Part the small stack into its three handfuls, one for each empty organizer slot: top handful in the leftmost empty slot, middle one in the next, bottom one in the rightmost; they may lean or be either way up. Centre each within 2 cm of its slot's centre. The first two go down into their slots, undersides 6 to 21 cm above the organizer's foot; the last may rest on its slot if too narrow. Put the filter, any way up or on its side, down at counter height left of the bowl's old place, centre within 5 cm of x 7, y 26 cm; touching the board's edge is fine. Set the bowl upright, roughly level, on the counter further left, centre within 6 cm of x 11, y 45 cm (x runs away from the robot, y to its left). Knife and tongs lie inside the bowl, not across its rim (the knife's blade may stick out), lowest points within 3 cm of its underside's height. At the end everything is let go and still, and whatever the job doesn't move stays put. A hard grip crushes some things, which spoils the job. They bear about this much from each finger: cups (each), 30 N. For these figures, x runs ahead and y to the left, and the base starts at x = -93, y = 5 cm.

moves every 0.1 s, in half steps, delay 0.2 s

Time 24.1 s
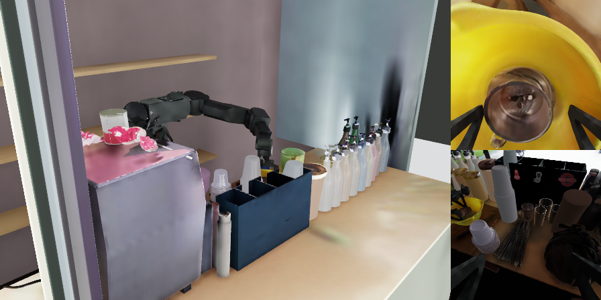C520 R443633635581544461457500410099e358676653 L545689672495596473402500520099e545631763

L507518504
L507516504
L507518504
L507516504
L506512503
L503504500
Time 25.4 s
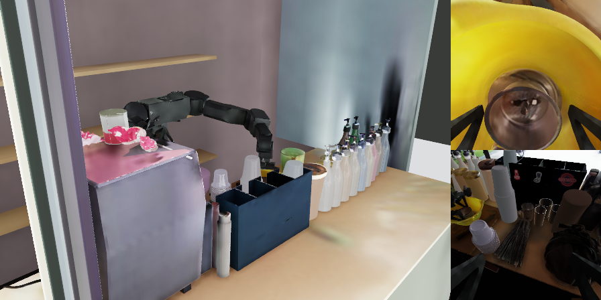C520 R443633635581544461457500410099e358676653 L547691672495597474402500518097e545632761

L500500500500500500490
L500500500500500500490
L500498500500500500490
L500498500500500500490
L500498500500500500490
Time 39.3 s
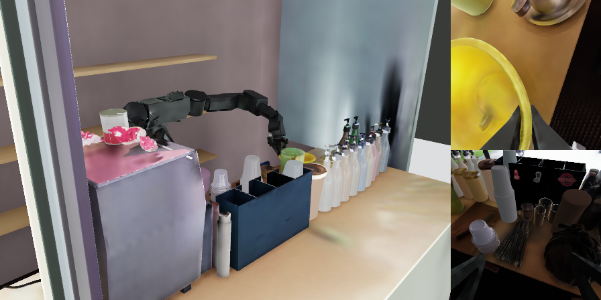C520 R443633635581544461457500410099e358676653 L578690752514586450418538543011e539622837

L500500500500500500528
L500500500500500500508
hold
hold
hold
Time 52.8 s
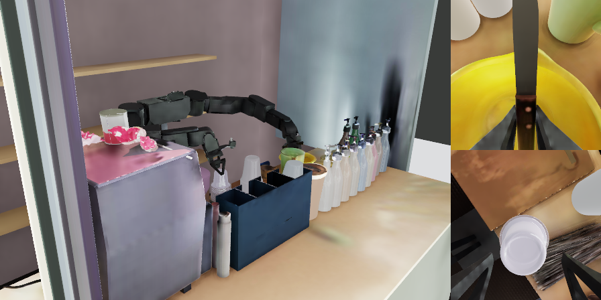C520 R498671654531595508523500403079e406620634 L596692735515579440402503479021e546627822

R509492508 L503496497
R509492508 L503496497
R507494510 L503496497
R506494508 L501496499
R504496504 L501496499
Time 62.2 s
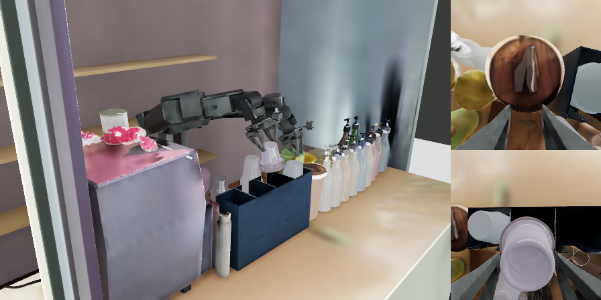C520 R544616584537590476430510429062e452583619 L579638626540588475448499414035e560599709

B510501500
B505501500
hold
hold
hold
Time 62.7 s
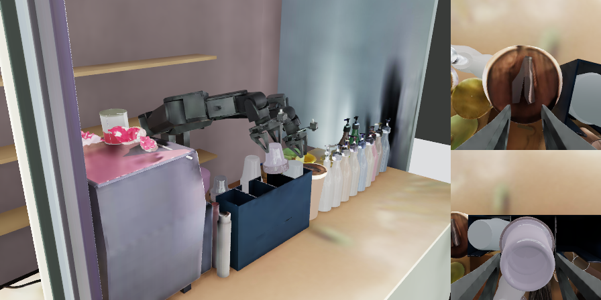C520 R546616582537590476430510429062e455583617 L581638623540588475448499414035e563599706

R500514497500500497500
R498530493
R494542494501498499500
R491550492
R484536493
R480522500
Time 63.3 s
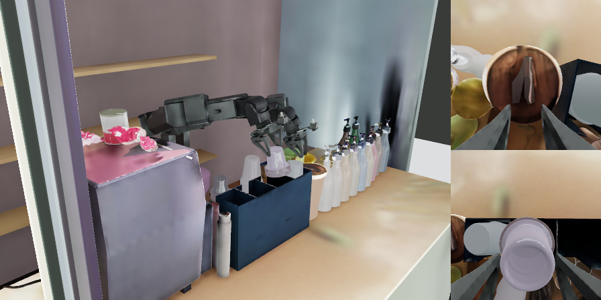C520 R547621581539589475431510429062e455585615 L581638623540588475448499414035e563599706

R479514505
R479516505
R487514504
R493512504
R497518503
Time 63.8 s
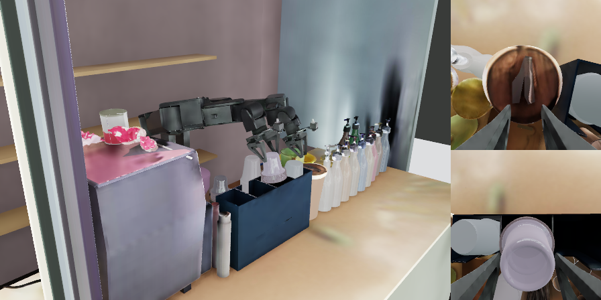C520 R544625580539589474430510429062e451587613 L581638623540588475448499414035e563599706

R499526504
R501534504500500506500e509502503
R503532506497500511500e520496508
R500518503496502510500
R506502508
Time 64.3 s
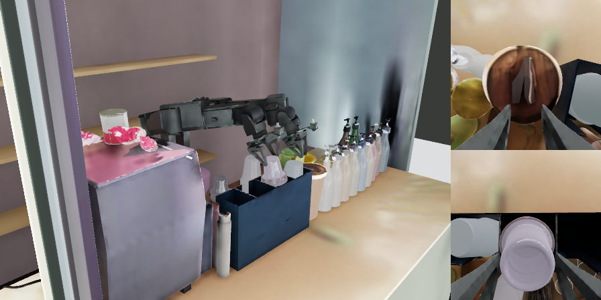C520 R544629580538589475430510429062e452588612 L581638623540588475448499414035e563599706

hold
hold
hold
R501512499500500506500 L508520497500500497525
R504526496500500511500 L518538495500500497525
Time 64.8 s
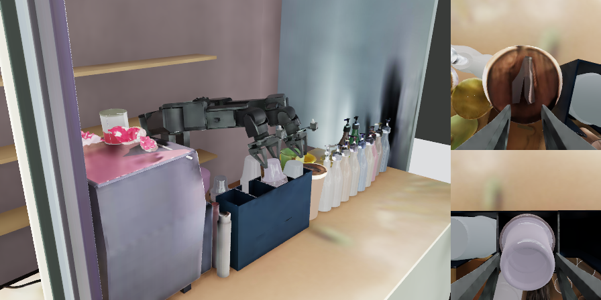C520 R545631581536590474430507429062e454588613 L581638623540588475448499414035e563599706

R508538494502502513500 L518552495501500501514
R510544496503502511500 L524544495
R507550493502502507500 L525524497e501508499
R504548490 L523516497e499500499
R503546491 L523510500
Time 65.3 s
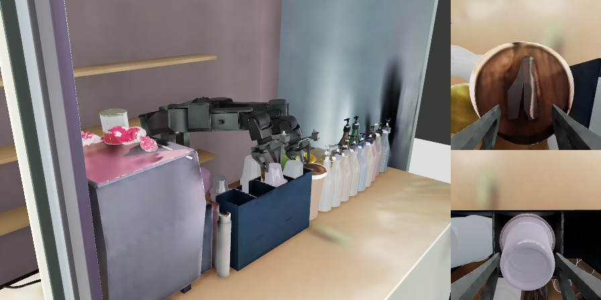C520 R547637581529592475429503430062e459590615 L584649621539588475447499415059e564605705

R503544491 L521512498
R501546493 L514512500
R503546494 L510512501
R500542497 L507512501
R499540499 L506512503
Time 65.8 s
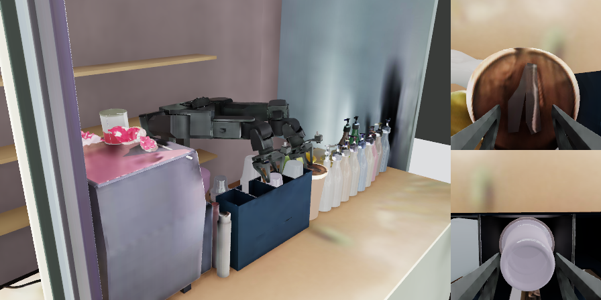C520 R548646579529592475429503430062e460594613 L587650621541588474448500415059e564606705

R500526500 L503512503
R497516500 L501512501
R497506500 L501512501
R499506501 L501512501
R497506500 L501512501
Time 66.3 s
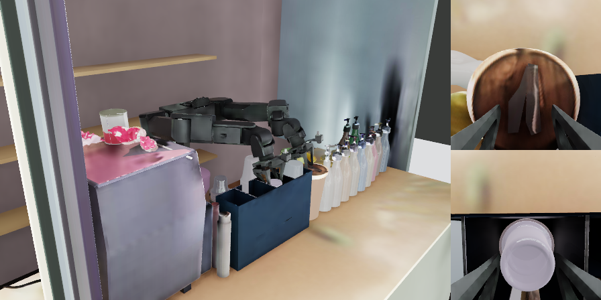C520 R548650579528592474428502430062e461597613 L587650621541588474448499415059e564606705

R497506500 L501512501
R499506501 L501512501
R500506503 L501512501
L500512503
L500512503
L500512503
L500512503
L500512503
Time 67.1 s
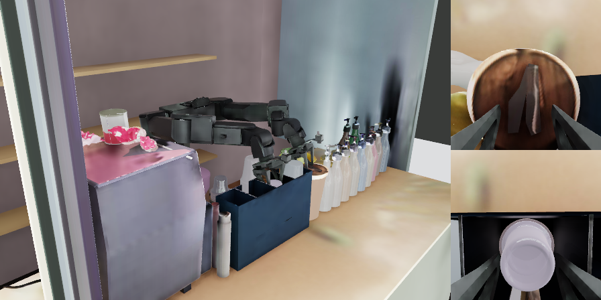C520 R548651579528593475429502430062e461597613 L587650621541587474448499414059e564606705

R500498500500500500514 L499512501501498501495
R500498500500500500508 L499512501501498501495
L499512501501500501492
L497510500501502501492
L497510500501502501492
L494510500501502501492
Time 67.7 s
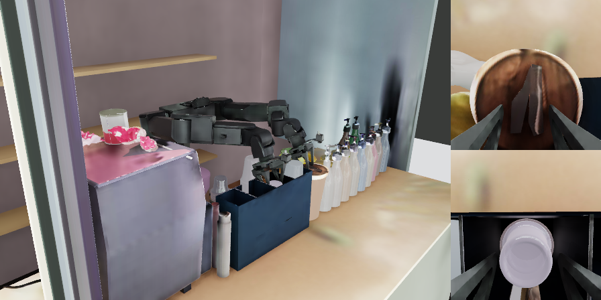C520 R548651579528593475429502430071e461597613 L588650621542587475450499414049e564606705

L494512500501500501492
L496510501503500503492
L494510500503502503492
L494510500501502501492
L494510500501502501495
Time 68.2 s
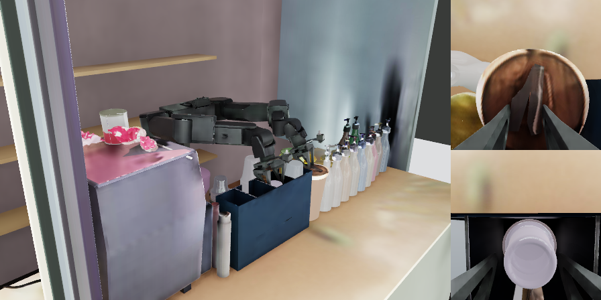C520 R549651580528593475429502429071e462597613 L589650622542587475450499413037e564606706

L494510500501502501495
R499478501 L489492506501502501506
R496458504 L483472511
R492422506 L466458531503508503500
R489396509 L455444546501516499500
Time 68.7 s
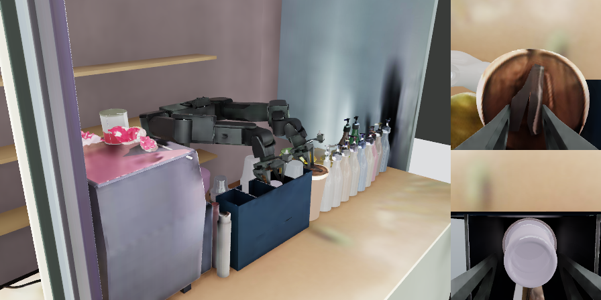C520 R548650580527593475429502430071e461596613 L589650623541588476451499413037e565606707

R459408524 L436442574500528497500
R425436539 L419446594499538499500
R390472558 L421460618500540500500
R378488573501494501500 L432468629500536500500e538458630
R384498596501482501500 L456468636497524497500e530460635
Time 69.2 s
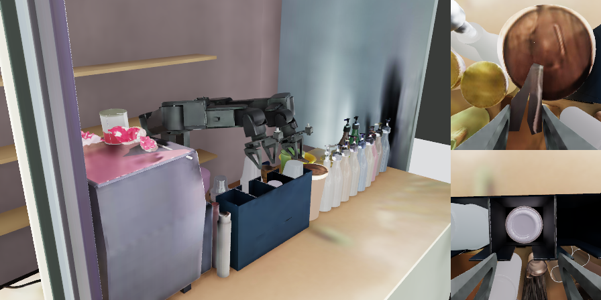C520 R538633585527592473427501432071e450586613 L577646640534591474439500421036e572600722

R395500607500476500500 L482466642496514490500
R416504614499452499500 L497484646496508493500
R433506617497430497500 L503494648499506496500
R443518612499428496500 L506492646499506496500
R450524611497430494500 L506488643497506494500
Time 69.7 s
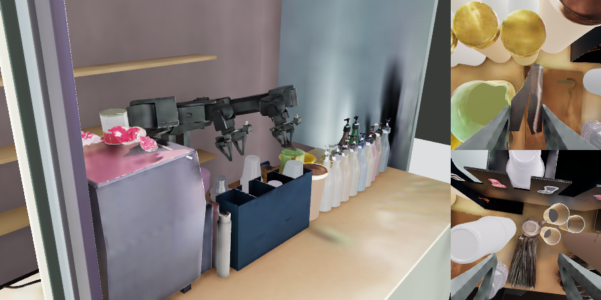C520 R511634609534592482451501413071e422585608 L574646677529591471431499428036e579598759

R453544614497436500500 L509496643497506494500e468502670
R453566614500442506500 L513502641497504494500e452512674
R457586609500450511500e510542482 L526518637499512496500
R457598604500458514500e531546480 L535534627500520497500
R464594597503462514500 L552556618503524503500
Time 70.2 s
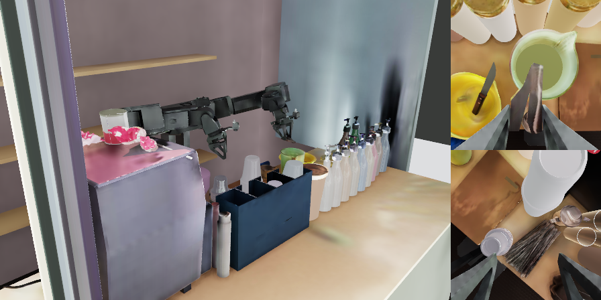C520 R502643633540592498499499400071e412591606 L578649708529591470427500431036e574602793

R469582587500464514500 L565566600504532504500
R480560561500474511500 L586578592506526506500
R482546544502482510500 L592584589507524507500
R492522520500492503500 L584574580507522504500
R494510511 L577564570506518503500
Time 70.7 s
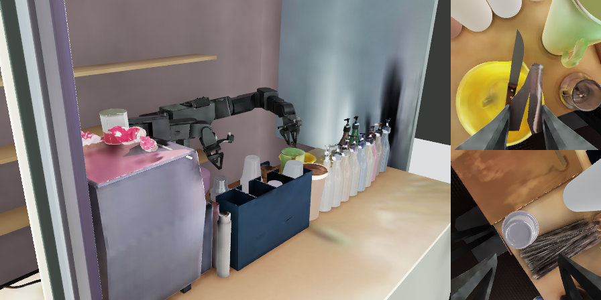C520 R495661651531595508525500403071e420599602 L590666733515593467408501460036e558615822

R497504506 L557540550504510501500
R499504504 L544526538503504500500
R499504504 L523506514
R499504504 L513498504
R499504504 L504492496
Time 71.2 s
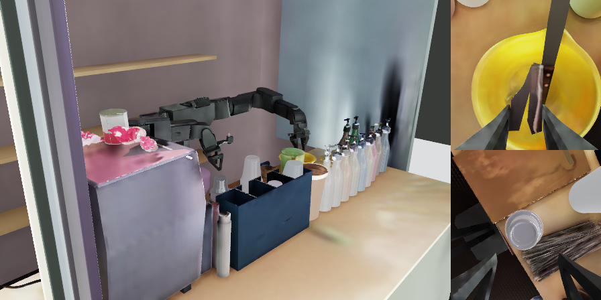C520 R495663653530595509527500404071e421599602 L602679746508595469403500475036e557616824

R497502503 L503492494
L503492494
L503492494
L503492494
L501492496
L501492496
L501492496
L500496497
